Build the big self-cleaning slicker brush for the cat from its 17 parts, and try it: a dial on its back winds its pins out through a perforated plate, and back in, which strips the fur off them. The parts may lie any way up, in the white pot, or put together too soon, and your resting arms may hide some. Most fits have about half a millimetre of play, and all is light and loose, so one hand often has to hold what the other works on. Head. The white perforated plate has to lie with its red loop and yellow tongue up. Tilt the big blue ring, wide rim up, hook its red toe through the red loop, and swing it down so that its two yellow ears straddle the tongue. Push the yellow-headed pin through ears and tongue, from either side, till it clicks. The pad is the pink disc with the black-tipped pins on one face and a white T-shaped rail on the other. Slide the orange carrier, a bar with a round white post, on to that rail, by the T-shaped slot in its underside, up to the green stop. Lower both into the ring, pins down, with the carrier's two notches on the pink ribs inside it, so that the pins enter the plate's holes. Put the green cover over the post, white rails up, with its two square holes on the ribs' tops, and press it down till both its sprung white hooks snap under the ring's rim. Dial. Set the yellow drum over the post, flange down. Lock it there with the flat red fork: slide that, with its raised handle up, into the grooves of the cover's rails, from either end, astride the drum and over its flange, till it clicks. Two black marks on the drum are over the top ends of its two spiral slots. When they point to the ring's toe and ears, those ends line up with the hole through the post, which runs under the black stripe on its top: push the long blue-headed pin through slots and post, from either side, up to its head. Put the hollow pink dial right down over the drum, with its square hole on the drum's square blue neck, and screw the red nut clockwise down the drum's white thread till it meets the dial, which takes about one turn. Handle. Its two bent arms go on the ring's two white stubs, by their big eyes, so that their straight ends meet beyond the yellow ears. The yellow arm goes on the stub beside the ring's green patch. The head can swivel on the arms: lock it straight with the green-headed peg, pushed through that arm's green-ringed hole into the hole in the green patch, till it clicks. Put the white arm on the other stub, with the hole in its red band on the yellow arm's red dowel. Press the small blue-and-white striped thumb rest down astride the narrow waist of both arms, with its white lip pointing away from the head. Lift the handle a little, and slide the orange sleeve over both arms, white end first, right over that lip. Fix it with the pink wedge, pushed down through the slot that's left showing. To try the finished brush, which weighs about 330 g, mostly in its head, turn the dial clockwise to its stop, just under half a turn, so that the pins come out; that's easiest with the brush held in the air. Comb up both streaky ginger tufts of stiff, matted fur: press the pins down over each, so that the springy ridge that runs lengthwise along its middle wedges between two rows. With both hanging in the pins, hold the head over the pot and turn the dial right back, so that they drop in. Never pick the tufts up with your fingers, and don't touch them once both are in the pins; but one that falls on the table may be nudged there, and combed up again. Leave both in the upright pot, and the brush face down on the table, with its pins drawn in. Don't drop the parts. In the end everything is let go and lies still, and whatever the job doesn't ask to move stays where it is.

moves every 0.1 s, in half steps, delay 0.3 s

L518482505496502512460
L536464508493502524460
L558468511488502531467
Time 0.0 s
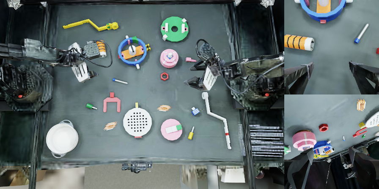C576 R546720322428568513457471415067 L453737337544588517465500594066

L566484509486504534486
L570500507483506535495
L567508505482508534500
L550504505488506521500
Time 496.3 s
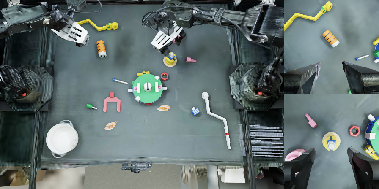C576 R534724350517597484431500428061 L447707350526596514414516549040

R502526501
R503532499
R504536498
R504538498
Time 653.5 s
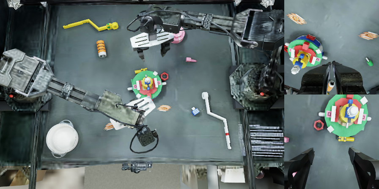C576 R515718343505598482403500476066 L492716291493596528584491553000

R536510561 L469488503495484494500
R539510563498498499500 L468490507495484494500
R544512562499494497500 L460492512495478494500
R552514572497492498500 L455488513492474490500
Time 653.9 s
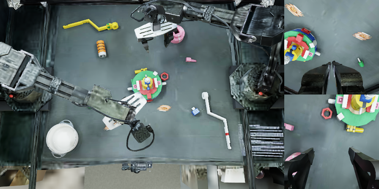C576 R519720353506598481404500471066 L486714291494597523576489564000

R542510556 L469492513495482494500
R545510555497498498500 L470494516495482494500
R551512557497494498500 L464496521495478494500
R559512565496492499500 L457494526495474494500
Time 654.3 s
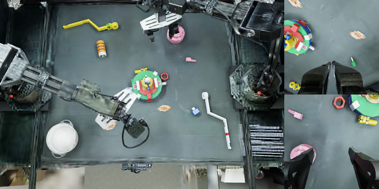C576 R525722363507598481406500466066 L479712292496598519568488573000

R547508552 L471496521495480497500
R548514550497498498500 L470500526496480495500
R554518552496494499500 L463500533495474494500
R558522553496494499500 L461500536493472493500
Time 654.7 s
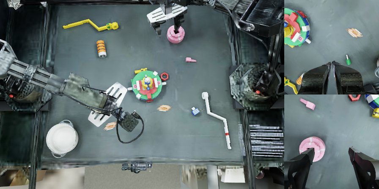C576 R532724372508598480408500462066 L473711294498599516558488581000

R546538542 L453498547494468491500
R530554523 L444500556492462490500
R516540509 L438502562491458489500
R509518501 L438502564491458489500
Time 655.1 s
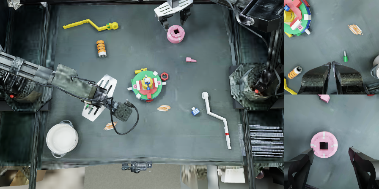C576 R539728379509597478409499458066 L466710298501599512544489589000

R509504501 L442504567492460490500
R509500501 L444506571491460492500
R509500501 L462508554493470495500
R511498502 L469510559495472497500
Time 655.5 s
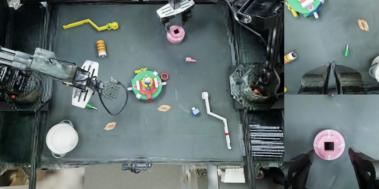C576 R540734380510597478409499458066 L456708308508599507521492597000

R509498501 L469512566495472497500
R508498503 L471512570496472495500
R509498504 L473512578495474497500
R509498501 L477512579495476497500
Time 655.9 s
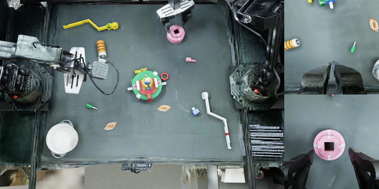C576 R540734380510597478409499458066 L450708318513599505502495600000

R509498501 L479512580495476497500
R508496503 L485512557496482499500
R509498504 L487512547497486501500
R509498501 L490512542497488501500
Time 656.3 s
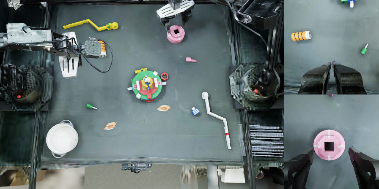C576 R540734380510597478409499458066 L446707332517598505487497599000

R508498503 L488514543496488502500
R509498501 L490514539496490502500
R509498501 L491514530496492502500
R508496503 L493514524496494502500
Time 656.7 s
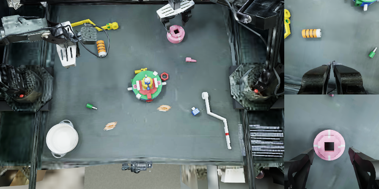C576 R540734380510597478409499458066 L444707339519598505479499598000

R508496503 L495514521496494502500
R508496503 L495514518498496503500
R508498503 L495514518498496503500
R509498504 L495514518498496503500
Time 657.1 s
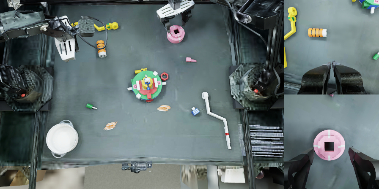C576 R540734380510597478409499458066 L443707343520598505475500597000

R508496503 L496514517496496502500
R509498501 L497514515495496504500
R509498501 L499514509
R508496503 L498514506
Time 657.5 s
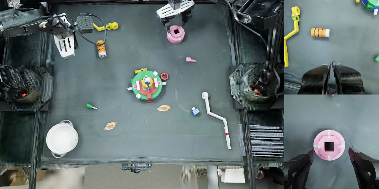C576 R540734380510597478409499458066 L442707345521598506473500596000

R508496503 L500512507
R508496503 L498512506
R508496503 L498512506
R508496503 L498512506
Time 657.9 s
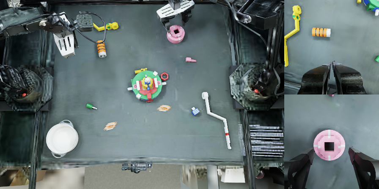C576 R540734380510597478409499458066 L442708346521598505472501596000

R508496503 L501512506
R506496502 L501512506
R509498501 L499512504
R508498503 L498512506
R509496504 L498512506
R509498501 L501512506
R508496503 L499510504
R509498501 L499512504
R509498504 L501510506
R509498501 L498510506
R509496504 L500510507
R509498501 L499512504
R511498502 L498512506
R508496503 L500512507
R508496503 L500510507
R509496504 L499512504
R508496503 L499512504
R508496503 L501512506
R509498501 L498512506
R511508502 L500510507
R514518505 L501510506
R514524505 L501512506
R513520502 L501510506
R513514502 L499510504
R512514504 L501512506
R512514504 L499512504
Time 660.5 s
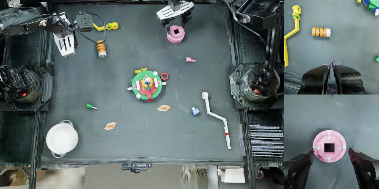C576 R540737380510597478409499458066 L442708346521598505472501596000

R512516504 L499512504
R512514504 L498512506
R512506504 L501512506
R512502504 L499512504
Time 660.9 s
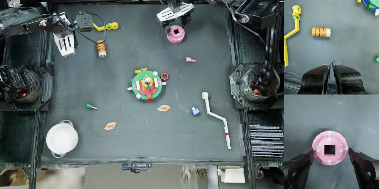C576 R540740380510597478409499458066 L442708346521598505472501596000

R511498502 L501510506
R511498502 L499512504
R511498502 L501510506
R511498505 L499512504
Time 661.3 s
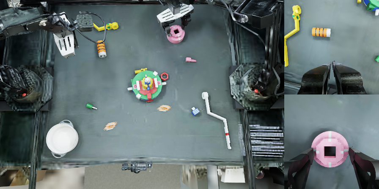C576 R540741380510597478409499458066 L442708346521598505472501596000

R509498504 L501512506
R509498504 L499508504
R511498505 L499506504
R511498505 L499506504
R511498505 L501506503
R509498504 L499506504
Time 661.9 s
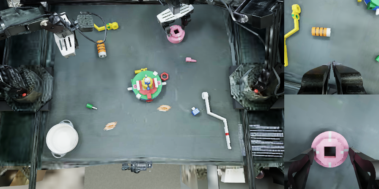C576 R540741380510597478409500458066 L442708346520598505472501596000

R511496505 L499506504
R509496504 L499506504
R511498505 L499506504
R509496504 L499506504
R509496504 L499506504
R509496504 L501506503
R511496505 L501504503
R511498505 L501504503
R511498505
R511498502
R509496504
R511496505 L501504503
R509498504
R511496505
R509496504
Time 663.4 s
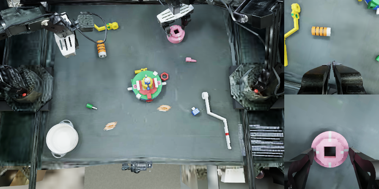C576 R540741380510597478409500458066 L442709346519598504472502596000

R511496505
R511496505498502499460
R511498502498502499460
R511498505498502499460
R507496507500502500460
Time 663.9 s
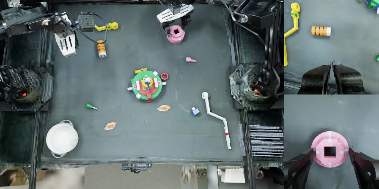C576 R540741380510597478409500458054 L442709346519598504472502596000

R508496506500502500460
R508496506500502500460
R508498506
R507496505
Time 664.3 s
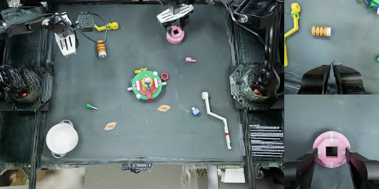C576 R541741379510597478409500457051 L442709346519598504472502596000

R508496506
R508496506
R507496507
R508496506
R507498507
R508498503
R506498502
R504498501
R504498501
R503496502
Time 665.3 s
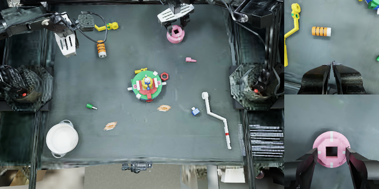C576 R541741380510597478409500458051 L442709346519598504472502596000

R504498501
R503496502
R503496502
R504496501
R504496501
R504498501
R504498501
R506498502
R503496502
R503496502
R504498501
R504498501
R504498501
R504460501
R504422501
R473406476502508501490
R441402455507514505490
R428422438505512506490
R428438428505506506490
R435446436505508506490
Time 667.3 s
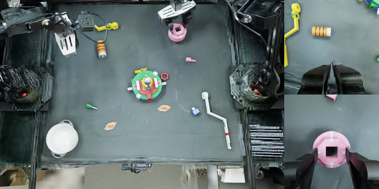C576 R540731377511596476407502463051 L442709346519598504472502596000

R460458460505506506490
R461456461503506507490
R458452452503508507490
R450446439504510505490
